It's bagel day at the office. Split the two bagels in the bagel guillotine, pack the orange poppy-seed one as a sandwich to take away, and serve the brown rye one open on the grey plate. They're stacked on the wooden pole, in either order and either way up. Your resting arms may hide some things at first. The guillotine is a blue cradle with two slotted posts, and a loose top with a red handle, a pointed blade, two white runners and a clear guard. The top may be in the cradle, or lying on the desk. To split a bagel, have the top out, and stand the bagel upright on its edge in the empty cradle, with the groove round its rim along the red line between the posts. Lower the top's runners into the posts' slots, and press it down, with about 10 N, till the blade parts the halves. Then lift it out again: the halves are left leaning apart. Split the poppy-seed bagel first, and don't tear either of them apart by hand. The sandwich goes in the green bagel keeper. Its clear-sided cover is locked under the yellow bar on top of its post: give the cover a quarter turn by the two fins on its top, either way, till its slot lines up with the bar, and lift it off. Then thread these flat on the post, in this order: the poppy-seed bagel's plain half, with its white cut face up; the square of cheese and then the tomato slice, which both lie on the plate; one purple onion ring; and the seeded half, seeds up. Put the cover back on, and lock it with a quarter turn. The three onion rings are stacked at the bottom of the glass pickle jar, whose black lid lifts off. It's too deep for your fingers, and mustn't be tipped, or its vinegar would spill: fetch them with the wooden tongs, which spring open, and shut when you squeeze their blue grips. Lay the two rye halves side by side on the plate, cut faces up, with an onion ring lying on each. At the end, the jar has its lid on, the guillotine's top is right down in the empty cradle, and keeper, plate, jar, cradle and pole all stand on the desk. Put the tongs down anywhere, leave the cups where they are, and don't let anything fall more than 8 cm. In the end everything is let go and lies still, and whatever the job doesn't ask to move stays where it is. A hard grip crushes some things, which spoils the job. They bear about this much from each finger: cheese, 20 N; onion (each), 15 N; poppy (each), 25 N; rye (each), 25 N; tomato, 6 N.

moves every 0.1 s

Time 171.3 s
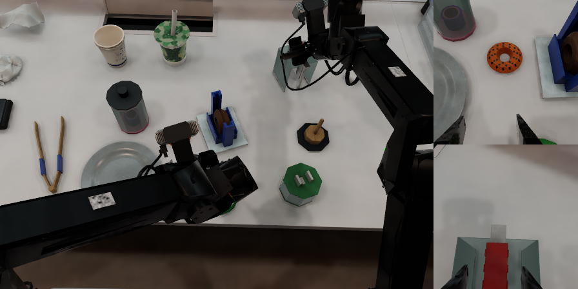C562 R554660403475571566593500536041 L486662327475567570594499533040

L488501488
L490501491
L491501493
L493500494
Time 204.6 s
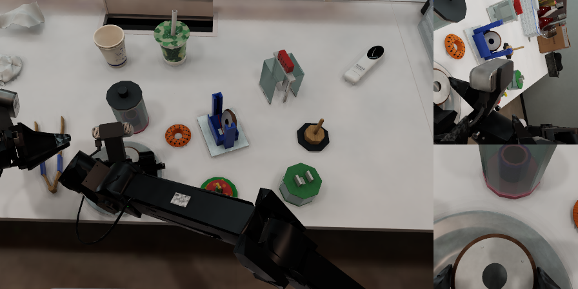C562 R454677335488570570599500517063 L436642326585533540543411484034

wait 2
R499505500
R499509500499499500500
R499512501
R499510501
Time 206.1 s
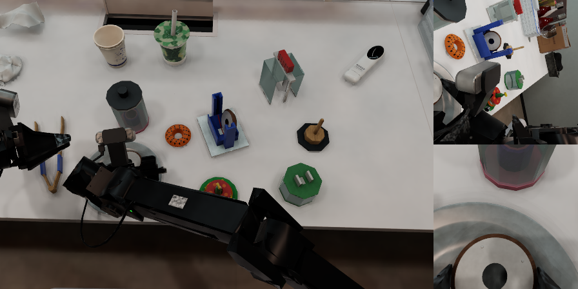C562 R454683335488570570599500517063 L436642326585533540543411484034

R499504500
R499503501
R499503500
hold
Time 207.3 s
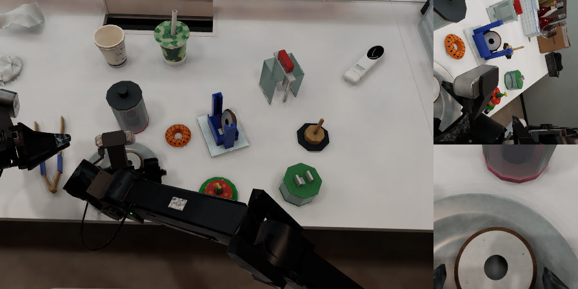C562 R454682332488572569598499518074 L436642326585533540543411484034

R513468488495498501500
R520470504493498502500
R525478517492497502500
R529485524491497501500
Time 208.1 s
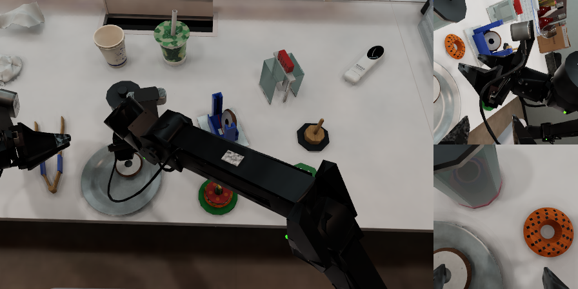C562 R470668344479583551597509524074 L436642326585533540543411484034

R530486519491495502500
R529485518491495503500
R530486515491495503500
R532488512491495502500
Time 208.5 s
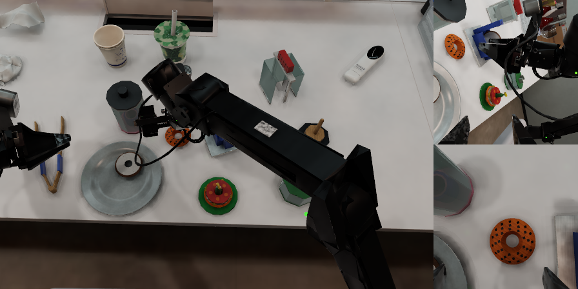C562 R481664352474588541595515527074 L436642326585533540543411484034

R532489511491495502500
R533489508491495502500
R536490506490494503500
R536490504490494503500
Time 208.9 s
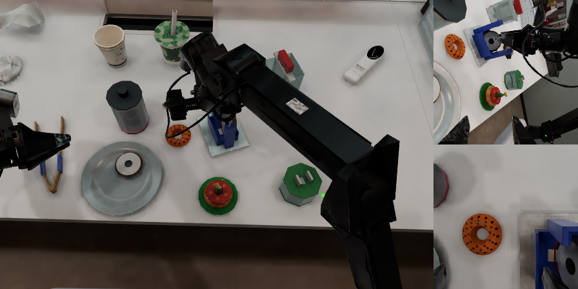C562 R492662357471591530594520529074 L436642326585533540543411484034

R536491503490495503500
R535493500491495502500
R531496497491495502500
R522497496493496502500
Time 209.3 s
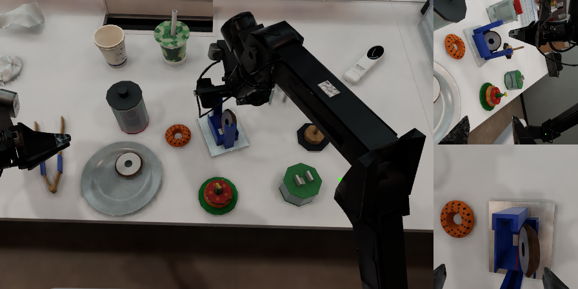C562 R507659360467593519592526530074 L436642326585533540543411484034

R516500496494496502500
R514505496494497502500
R513507495494497502500
R511507496494498501500
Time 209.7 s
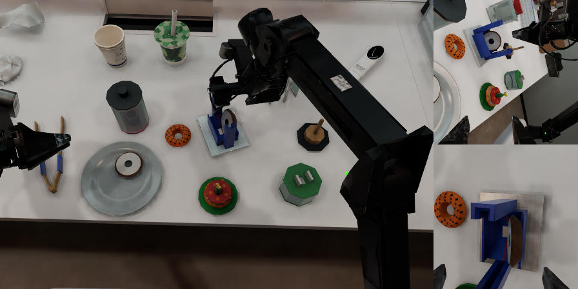C562 R513659360465593513590530531074 L436642326585533540543411484034

R510507496495498501500
R508506496495498501500
R507504496496498501500
R507504496496499501500
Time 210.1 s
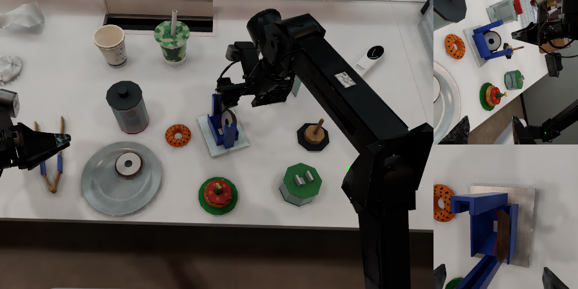C562 R516661360465593510590531532074 L436642326585533540543411484034

R506504496496499501500
R504503496496499501500
R502503496497499501500
R500501496
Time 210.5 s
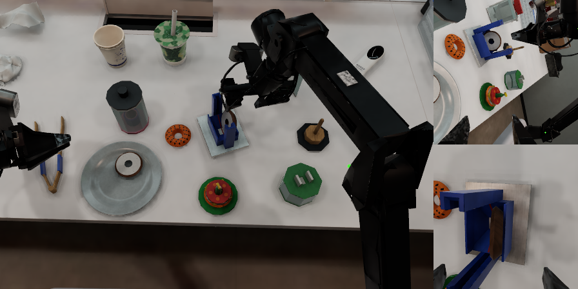C562 R517662360464593508589532532074 L436642326585533540543411484034

R500500496
R500500497
R500500497
R500500497
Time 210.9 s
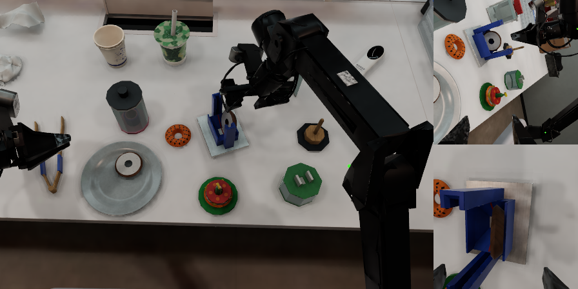C562 R517662359464593506589533532074 L436642326585533540543411484034

R500499498
hold
hold
hold
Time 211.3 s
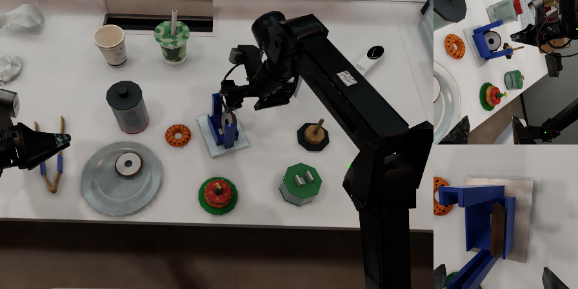C562 R517663359464593506589533531074 L436642326585533540543411484034

hold
R500499500500500500460
R500499500500500500460
R500500500500500500465
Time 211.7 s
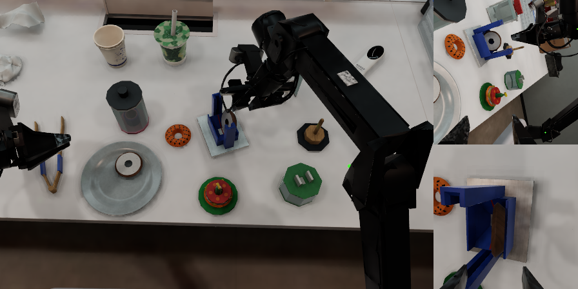C562 R517662359464593506589533531037 L436642326585533540543411484034

R500500500500500500484
R500500500500500500494
hold
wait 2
R498506501
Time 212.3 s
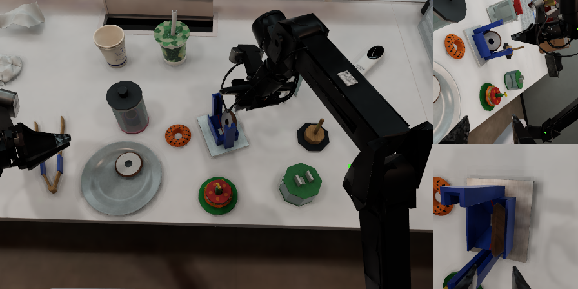C562 R517662359464593506589533531027 L436642326585533540543411484034

R495511501
R492518502
R492520502
R492520502500500500500
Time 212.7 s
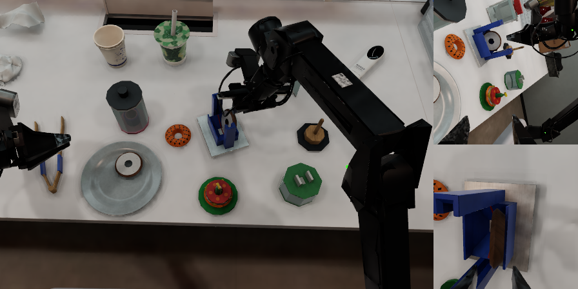C562 R516666359463593506589533532027 L436642326585533540543411484034

R495516501
R496514502
R496513502
R495514501
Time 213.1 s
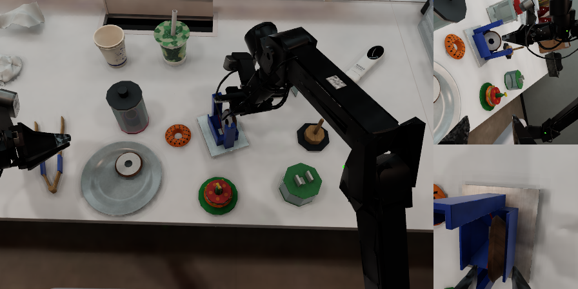C562 R514670360463593507589533532027 L436642326585533540543411484034

R496515500
R496514501
R497514501
R497513501
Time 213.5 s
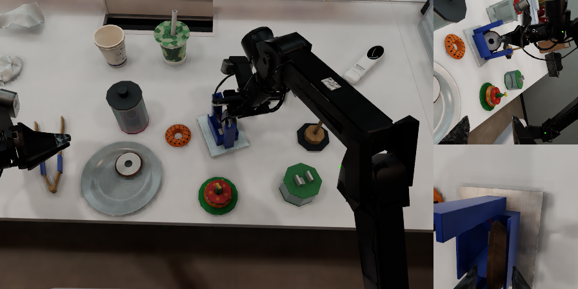C562 R513672360463592507588533532027 L436642326585533540543411484034

R498510501
R499508500
R500506500
R500506500
R500506500
R500506500
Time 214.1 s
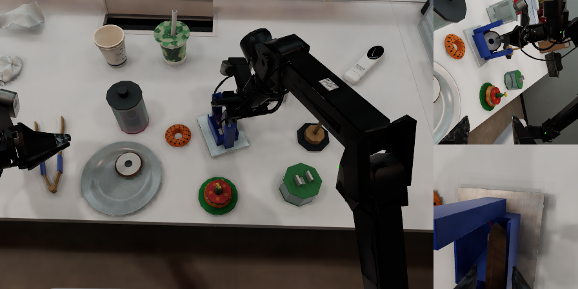C562 R513674360463593507589533532027 L436642326585533540543411484034

R500505500
R500503500
hold
hold
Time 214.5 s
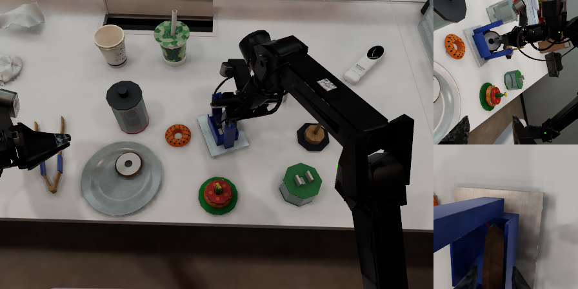C562 R513675360463593506589533532027 L436642326585533540543411484034

hold
hold
R500500500500500500483 L503503499504500501540
R500500500501500500483 L507505499508501502540
R500500500500500500490 L511508499514501503534
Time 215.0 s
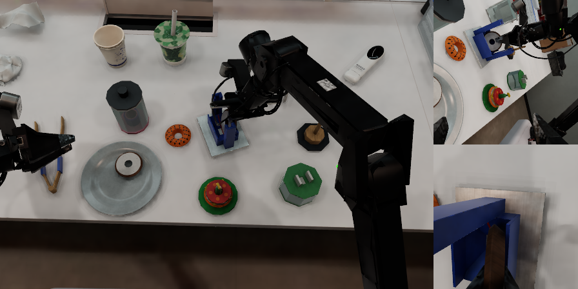C562 R512675360463593506589533532013 L438644326585533541544413478072

L514509500518502504515
R501493500 L515509501520502505505
R502487500 L515509502521502505500
R504477500500500500506 L515510503521501504500
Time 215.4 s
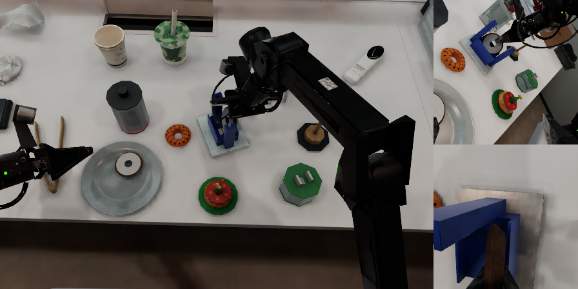C562 R513672360464593507589533532013 L445648324584528546548424457082

R505471499 L515509504521501505500
R504465498499499502500 L514509505521501506500
R503463497499499504500 L513509506522500506500
R496464492497498507500 L511509506519499505500
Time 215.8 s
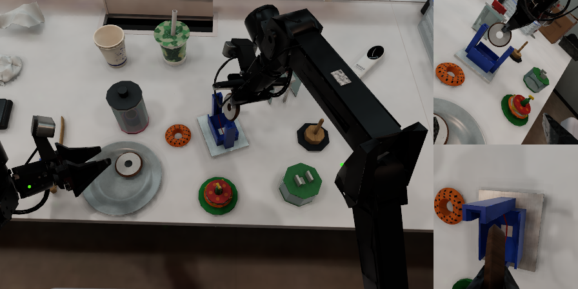C562 R513660361462592508588534532013 L450652324585521548550438440082

R489465488496497509500 L510507507518499505500
R486466486496497509500 L508506507515499505500
R479474483496497509500 L508506506515499504500
R472481479495498509500 L508507506514499504500
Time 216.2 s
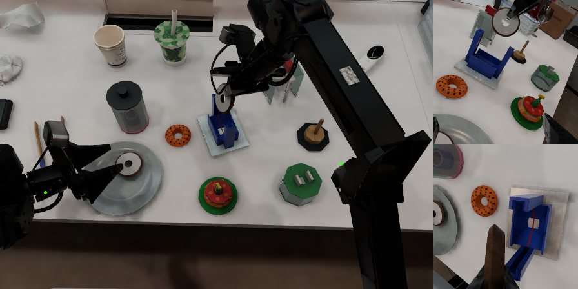C562 R508648357452588503583544533013 L455655325585516550551454427082

R466483476495497510500 L508506506515498504500
R477484483497498508500 L504503506511498503500
R477489486498499508500 L504503506511498503500
R472496484497499509500 L506505507513498504500
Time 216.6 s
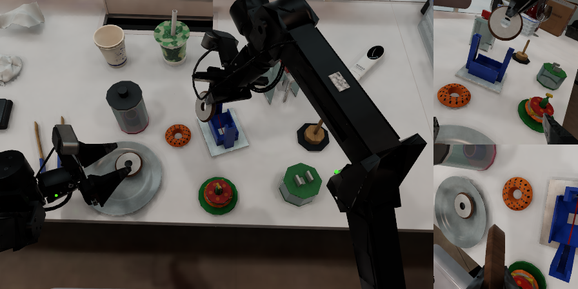C562 R499646350445584498579553532013 L458657326585512551552466422082

R465498481497498510500 L508507506514499504500
R471495485498497509500 L504503506511498503500
R474500487498498509500 L504502506512498503500
R474507486497498509500 L506505507513498503500
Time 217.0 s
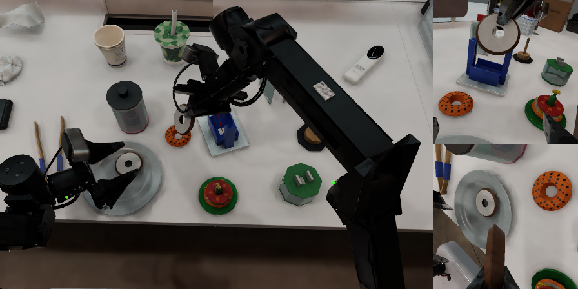C562 R488649344439579492574560531013 L461660327586509551551478417082

R471510485497498510500 L507506507514498504500
R475504487498497509500 L504502507512498503500
R481502492499497508500 L500499505507497502500
R485504494499498507500 L498499504503497501500
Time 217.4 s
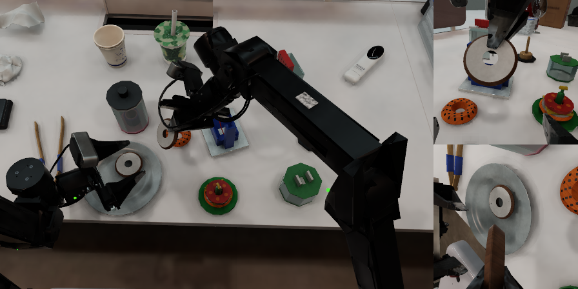C562 R481653339434574488569566531013 L463661328586506551551488415082

R487506494499498506500 L498499504502497500500
R488504494499498506500 L498500503
R488501494499498506500 L498500503
R491501495499498505500 L498500502
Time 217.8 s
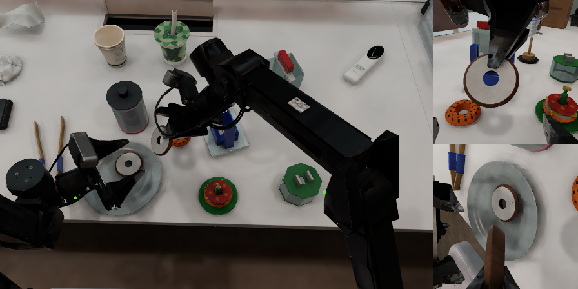C562 R477658338431571486565570530013 L463661328585505552553490416082

R492500496499499504500
R493500496499499504500
R493501496499498504500
R493501496499498504500
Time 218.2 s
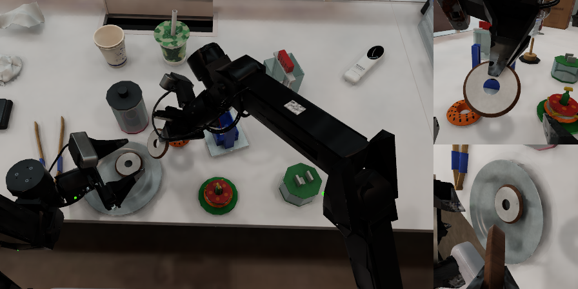C562 R475659337429569485563572530013 L463661329585505553553490416082

R494500497499498503500
R496500497
R498498498
R498496499
